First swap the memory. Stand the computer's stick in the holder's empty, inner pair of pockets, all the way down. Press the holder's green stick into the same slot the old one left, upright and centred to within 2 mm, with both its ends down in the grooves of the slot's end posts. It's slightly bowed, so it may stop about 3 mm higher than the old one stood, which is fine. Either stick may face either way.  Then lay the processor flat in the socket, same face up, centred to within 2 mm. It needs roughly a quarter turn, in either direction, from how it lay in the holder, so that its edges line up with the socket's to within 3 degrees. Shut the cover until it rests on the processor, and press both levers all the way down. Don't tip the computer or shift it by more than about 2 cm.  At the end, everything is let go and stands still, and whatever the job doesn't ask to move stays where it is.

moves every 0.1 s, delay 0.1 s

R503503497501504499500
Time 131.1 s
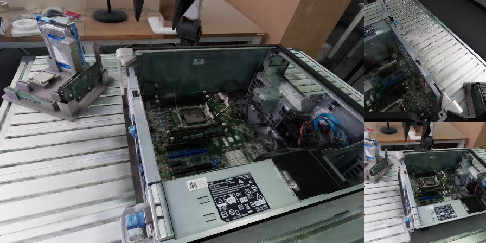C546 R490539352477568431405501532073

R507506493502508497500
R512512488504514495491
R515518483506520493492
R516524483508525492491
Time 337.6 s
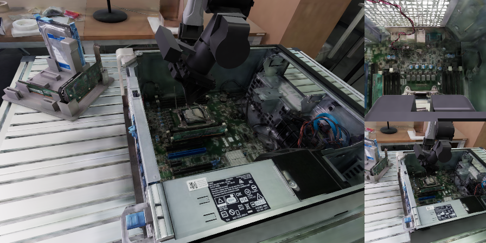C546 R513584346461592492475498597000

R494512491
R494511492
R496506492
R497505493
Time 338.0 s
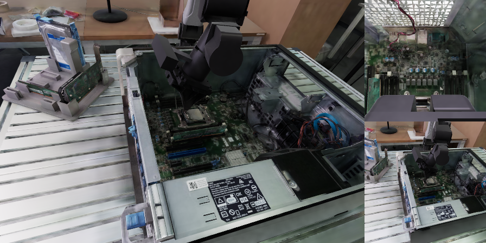C546 R512588345461592491474499597000

R498506494
R498508496
R498509496
R498507496
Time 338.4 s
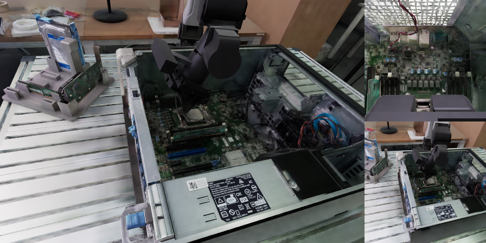C546 R512589344461592489473500596000

R498507496
R498507496
R498506496
R499505496
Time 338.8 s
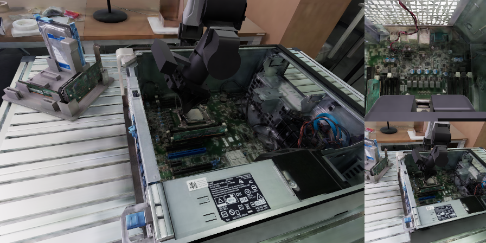C546 R512589344461591489473500596000

R499505496
R499505497
R499505497
R499505497
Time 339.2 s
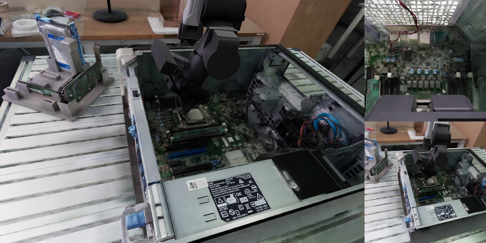C546 R512589344461592489473500596000

R499504497
R504495499
R509484502
R513473494
R514462486
R512467472
R507481468
R498503482
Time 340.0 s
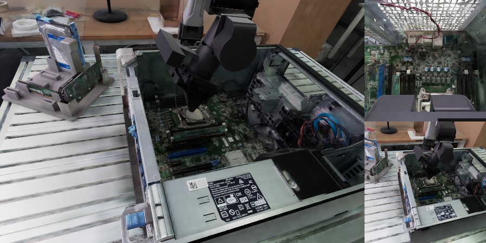C546 R515581335462591486473504596000

R493514495504501500500
R492513500
R494505499
R496505498
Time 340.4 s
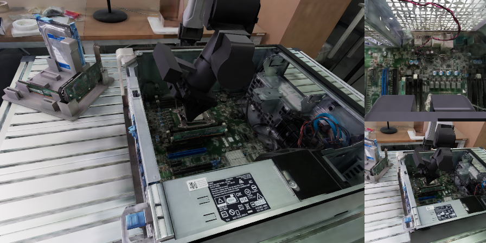C546 R513587334461592490474499596000

R498505497
R499507498
R498506498
R499505498
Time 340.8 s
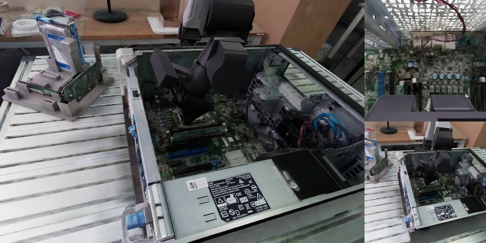C546 R512590334461592490474499596000

R499504498
R499504498
R499504498
R499504499
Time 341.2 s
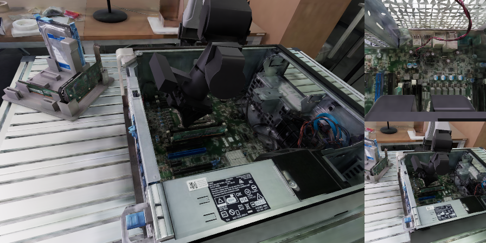C546 R512591334461592490473500596000

R499504499
R499504499
R499504499
R499504499
R499504499
R499504499
R499504499
R497492500500501499500
R495481502501502500500
R482472511507505502500
R469464520513508503500
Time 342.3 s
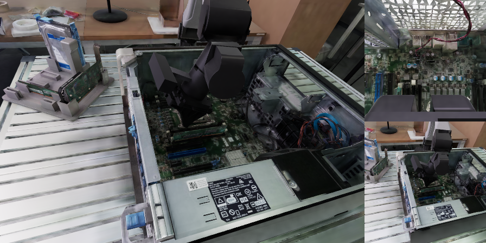C546 R511590335461592492474498596000

R463464528516509505500
R462470537519508506500
R475480537518505505500
R487486539514502503500
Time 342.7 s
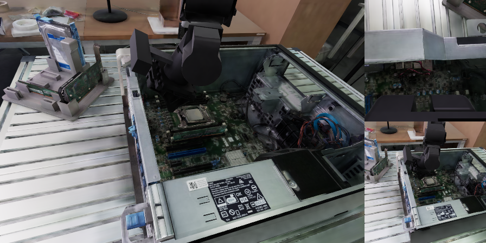C546 R500582340458590508484484597000

R495489539508500502500
R509486534504500502500
R521477525
R530475512497499502500
